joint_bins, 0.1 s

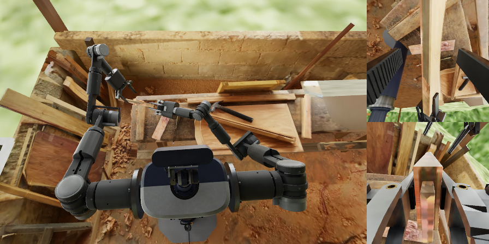R joints -59 97 53 -97 28 62 -44, 524 169 248, 49 76 -43, 83 -26 49, 21. L joints -158 -92 100 -47 -36 121 -79, 598 296 236, -23 -36 -90, 84 -54 1, 73. Camera -110 -4 1253, 45 -1 -89, -6 -100 -2

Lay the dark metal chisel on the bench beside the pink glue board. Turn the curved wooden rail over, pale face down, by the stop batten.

124 131 132 129 129 130 161 0 127 128 129 131 128 126 130 255
